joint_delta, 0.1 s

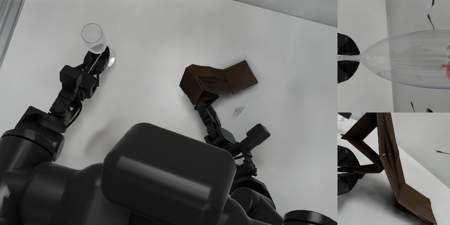R joints 7 -31 54 -86 -79 -19 4, 323 -39 48, 73 54 -42, 0 -61 -79, 9. L joints 18 26 -14 -76 22 -23 -1, 398 292 76, 93 -16 -33, -17 -98 -1, 8. Camera 59 -5 1301, 17 5 -98, 27 -96 0

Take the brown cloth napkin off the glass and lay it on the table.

R499501500501500500501491 L493495499513499493494493
